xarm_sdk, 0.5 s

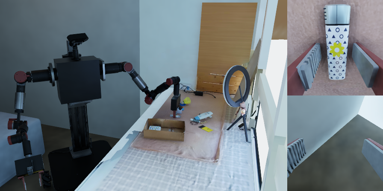R 607 -390 -91, 74 2 -68, 0 -100 -3, 70. L 334 673 14, -1 0 -100, 71 -70 -1, 38. Base. Head 28 46. Camera 1875 -319 843, -85 40 -34, 42 91 0
right.set_servo_cartesian([606.6, -389.7, -90.9, -177.8, -47.5, -1.5])
right.set_gripper_position(850)
left.set_servo_cartesian([333.8, 672.7, 14.0, -179.7, 0.5, 45.4])
left.set_gripper_position(466)
base.move(0.0, 0.0, 0.0)
head.move(28.0, 45.9)

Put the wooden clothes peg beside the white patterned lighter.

right.set_servo_cartesian([606.6, -389.7, -91.0, -177.7, -47.5, -1.5])
left.set_servo_cartesian([365.3, 683.3, 59.2, -179.0, -1.0, 53.7])
left.set_gripper_position(467)
base.move(0.0, 0.0, 0.1)
